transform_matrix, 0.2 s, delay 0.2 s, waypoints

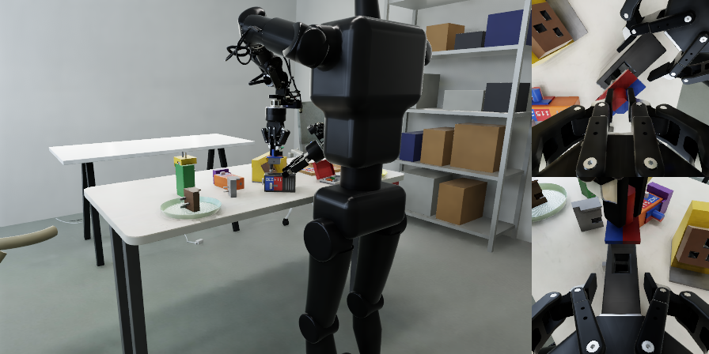R 300 51 70, 52 62 -59, 76 -64 0, 63. L 326 78 145, -1 3 -100, -100 -6 1, 19. Camera -728 878 369, 79 -57 -23, -59 -81 0
right matrix: 0.380 0.764 0.521 0.300 0.445 -0.645 0.622 0.051 0.811 -0.005 -0.585 0.070; gripper: 0.063
left matrix: 0.059 -0.998 -0.008 0.326 -0.998 -0.059 0.034 0.078 -0.035 0.006 -0.999 0.145; gripper: 0.019

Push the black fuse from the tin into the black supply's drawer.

right matrix: 0.390 0.757 0.524 0.313 0.435 -0.653 0.619 0.063 0.811 -0.013 -0.585 0.053; gripper: 0.064
left matrix: 0.054 -0.999 -0.007 0.326 -0.998 -0.054 0.035 0.079 -0.035 0.005 -0.999 0.146; gripper: 0.000
